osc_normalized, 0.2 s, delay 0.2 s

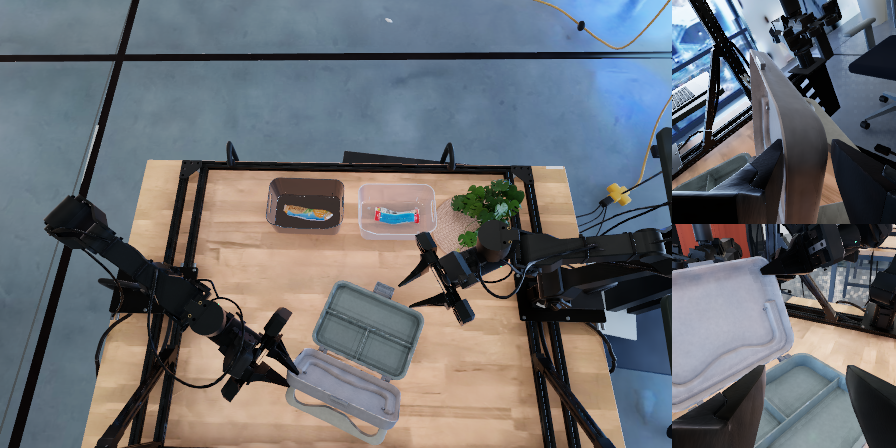R -56 -94 259, -40 89 -21, 91 41 0, 40. L -208 131 241, -53 -83 -19, -72 56 -41, 24. Camera -253 37 1066, 39 2 -92, 2 -100 -1

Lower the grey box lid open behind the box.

[0.000, -0.001, -0.002, -0.001, 0.008, 0.006, 0.00, -0.082, 0.034, -0.099, -0.086, -0.207, -0.004, 0.55]
